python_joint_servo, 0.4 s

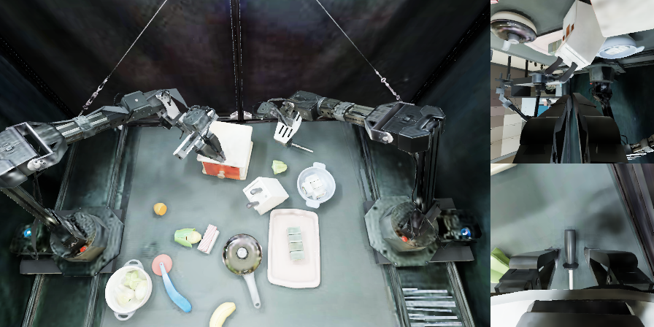R joints -48 29 3 2 56 -19, 332 -159 18, 1 3 -100, 87 -50 -1, 30. L joints 46 11 13 116 -72 -74, 172 51 208, -51 -70 -50, 82 -58 -1, 0. Camera -168 -14 882, 43 0 -90, -3 -100 -2
right.servo_j([-0.844, 0.503, 0.047, 0.043, 0.981, -0.335])
right.gripper.move(0.030)
left.servo_j([0.811, 0.195, 0.223, 2.018, -1.261, -1.286])
left.gripper.move(0.000)

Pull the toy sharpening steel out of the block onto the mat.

right.servo_j([-0.847, 0.368, -0.075, 0.041, 1.220, -0.330])
right.gripper.move(0.031)
left.gripper.move(0.001)
